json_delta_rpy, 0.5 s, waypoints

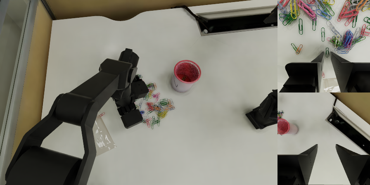R 255 -411 216, 30 15 -94, 37 -93 -3, 50. L 246 110 12, -2 2 -100, -100 0 2, 17. Camera 49 141 598, 36 -16 -92, -43 -91 0

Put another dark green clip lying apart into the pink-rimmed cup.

{"right": {"position": {"x": 0.1, "y": -0.1, "z": 0.1}}, "left": {"position": {"x": 1.7, "y": 0.3, "z": -0.1}, "rotation": {"roll": 0.1, "pitch": -0.4, "yaw": 0.0}, "grip": 0.00}}
